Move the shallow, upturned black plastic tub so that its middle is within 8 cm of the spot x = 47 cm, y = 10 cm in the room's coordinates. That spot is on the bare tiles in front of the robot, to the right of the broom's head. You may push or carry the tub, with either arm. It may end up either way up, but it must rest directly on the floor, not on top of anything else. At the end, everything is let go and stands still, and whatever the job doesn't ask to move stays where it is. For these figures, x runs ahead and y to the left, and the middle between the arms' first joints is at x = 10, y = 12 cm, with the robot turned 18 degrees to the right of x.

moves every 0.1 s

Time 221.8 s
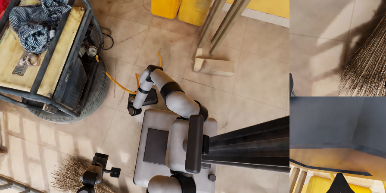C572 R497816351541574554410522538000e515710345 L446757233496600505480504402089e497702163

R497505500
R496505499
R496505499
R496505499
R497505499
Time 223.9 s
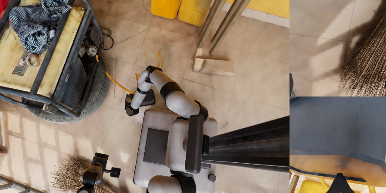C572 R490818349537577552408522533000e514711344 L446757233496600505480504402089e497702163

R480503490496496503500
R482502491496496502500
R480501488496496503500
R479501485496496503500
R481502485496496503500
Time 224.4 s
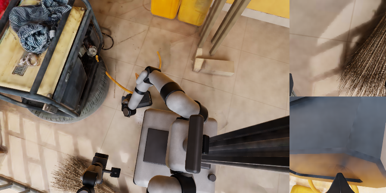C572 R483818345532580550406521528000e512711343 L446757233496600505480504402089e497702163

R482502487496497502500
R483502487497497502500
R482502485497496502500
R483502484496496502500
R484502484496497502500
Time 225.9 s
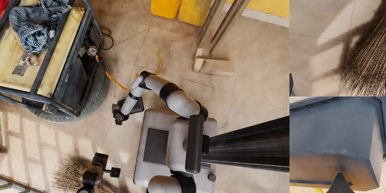C572 R466818331522587545403516516000e506712337 L446757233496600505480504402089e497702163

R490504479496497501500
R492504476496497501500
R492504476496497501500
R493504479496498500500
R493504480496498500500
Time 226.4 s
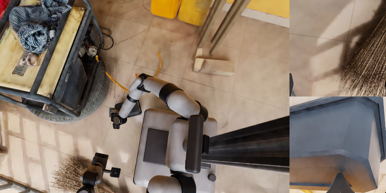C572 R461818324518589542402515512000e504714334 L446757233496600505480504402089e497702163

R494503479497498500500
R494503479497498500500
R495503479497498500500
R495504480497498500500
R496504480497498500500
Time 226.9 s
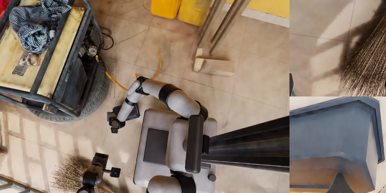C572 R458818317516590541401514509000e502715331 L446757233496600505480504402089e497702163

R496504481497499500500
R499504485
R500503487
R500503487498499500500
R500503487
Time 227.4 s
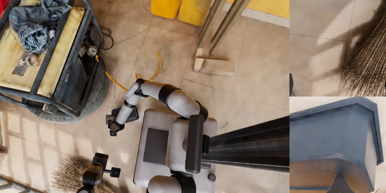C572 R455818312515591539401513507000e501716328 L446757233496600505480504402089e497702163

R500503488
R500502491
R501503491
R500503491
R501502492
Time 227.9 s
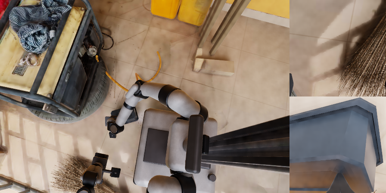C572 R454818309514591539401513506000e500716327 L446757233496600505480504402089e497702163

R502502494
R502504497
R502504498
R503504497
R500500500500500500500
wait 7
R502492502
R504484504
R512482515501503500540
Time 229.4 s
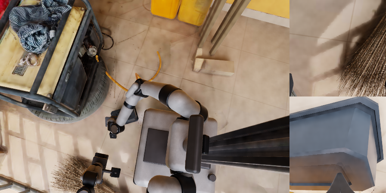C572 R455815309514591538401513506004e501714329 L446757233496600505480504402089e497702163

R518483527502506501540
R519490525502505500540
R519494525502504500540
R520495525502504501540
R524496530502505501531
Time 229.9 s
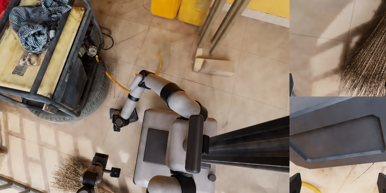C572 R465810321516590540402511514080e506709338 L446757233496600505480504402089e497702163

R518498523502504500515
R516499519501504500505
R516500516501503501500
R517501520501504501500
R516502517501504500500
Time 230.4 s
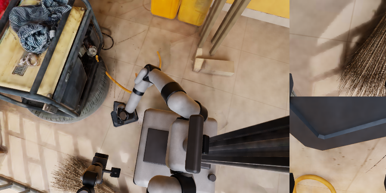C572 R472810331517589542402509520089e512707344 L446757233496600505480504402089e497702163

R512501511
R509501508
R508501506500502500500
R507502505
R505502504
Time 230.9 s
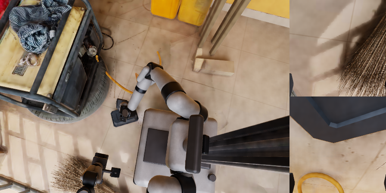C572 R476810335519589542403510522089e515707346 L446757233496600505480504402089e497702163

R505501504500501501500
R505501505
R504501503500502500500
R503500502
hold
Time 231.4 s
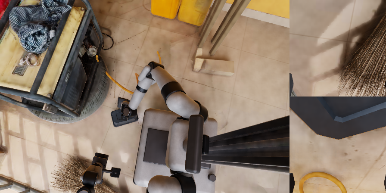C572 R478811337519588543403509523089e516707347 L446757233496600505480504402089e497702163

hold
hold
R500507499499501501500
R499515497498501501500
R501523495497501501500
R501526494496501501500
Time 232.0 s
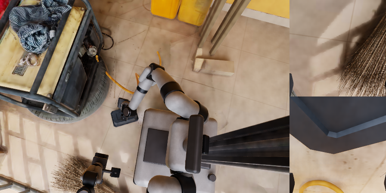C572 R477816337518590540404508526089e517711346 L446757233496600505480504402089e497702163

R499523490495500502500
R496520489494499502500
R493513485494499502500
R492508483494500502500
R492504478496500502500
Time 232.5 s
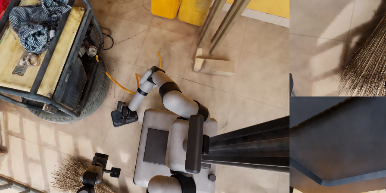C572 R475823331515593533403507525089e518717345 L446757233496600505480504402089e497702163

R493502475
R492502466
R491501463
R497502475
R495501475497499501500
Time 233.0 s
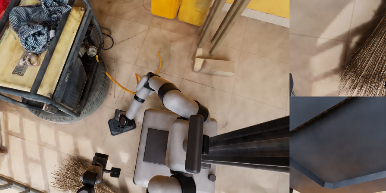C572 R471823316513595529403506525089e513721339 L446757233496600505480504402089e497702163

R494502474496500502500
R493502469495499502500
R491502465494499503500
R489501465494500503500
R491501467495499503500
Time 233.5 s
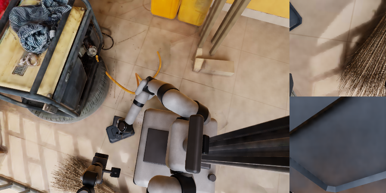C572 R468824302511597521403505524089e511726334 L446757233496600505480504402089e497702163

R491502465495499503500
R491502465495500503500
R490501468495500503500
R490501468495500503500
R489502468495500504500
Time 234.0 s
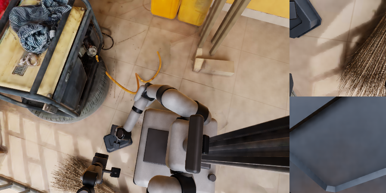C572 R464825285507599512403504524089e510731328 L446757233496600505480504402089e497702163

R491502469496499503500
R492502467496499503500
R490501468495500503500
R491501469495500503500
R493501481497499502500
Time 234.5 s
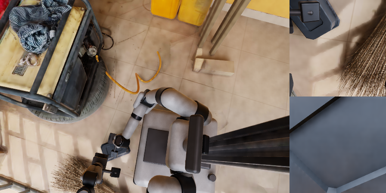C572 R461826271503600504403502524089e508735320 L446757233496600505480504402089e497702163

R495501486498499502500
R494500487
R494500485498500502500
R494500486
R495501491499500502500
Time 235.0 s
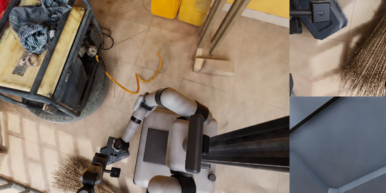C572 R459826265502600502403501524089e508737317 L446757233496600505480504402089e497702163

R496501494
R496500494
R496500493499499501500
R496500492
R496500493499499502500
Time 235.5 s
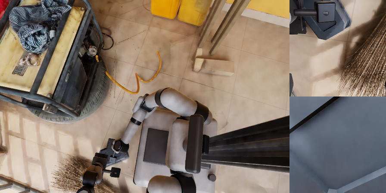C572 R458826262501600500403501524089e508738315 L446757233496600505480504402089e497702163

R496500495
R497500497
R497500498
R497500499
R497500499
R497500499
R497500499
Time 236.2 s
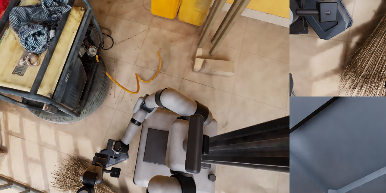C572 R458826261500600500403500524089e508738314 L446757233496600505480504402089e497702163

R498500500
hold
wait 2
R500498507
R503497514
R505484522
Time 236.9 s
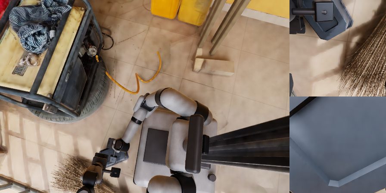C572 R458825264499600499403499523089e509737317 L446757233496600505480504402089e497702163

R505472526
R504457525
R508452522
R507457515
R505465512
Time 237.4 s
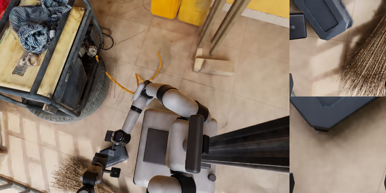C572 R458804273497600499403497523089e508727330 L446757233496600505480504402089e497702163

R507479507
R507489504
R507497501
R507499500
R507500500
R507500499
R507500499
R507500499
R506500499
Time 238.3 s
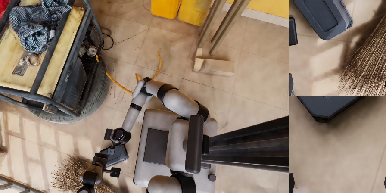C572 R459800274497600500403497523089e508723333 L446757233496600505480504402089e497702163

R507500499
R504500500
R504500500
R503500500
R503500500
R504500500
R503500500
R503500500
R503500500
R503500500
R503500500
R503500500
R502500500
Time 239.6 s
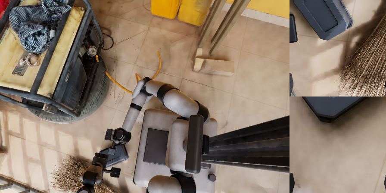C572 R460800274498600500403499523089e508723333 L446757233496600505480504402089e497702163

hold
hold
hold
hold
hold
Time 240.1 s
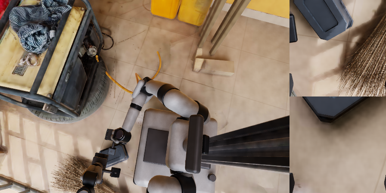C572 R460800274499600500403499523089e508723333 L446757233496600505480504402089e497702163

hold
hold
hold
hold
hold
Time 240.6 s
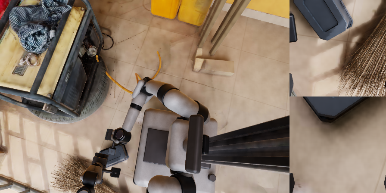C572 R460800274499600500403499523089e508723333 L446757233496600505480504402089e497702163

hold
hold
hold
hold
hold
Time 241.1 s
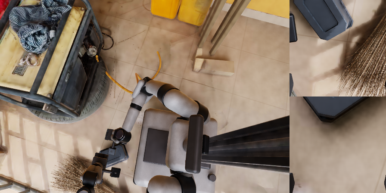C572 R460800274499600500403499523089e508723333 L446757233496600505480504402089e497702163

done
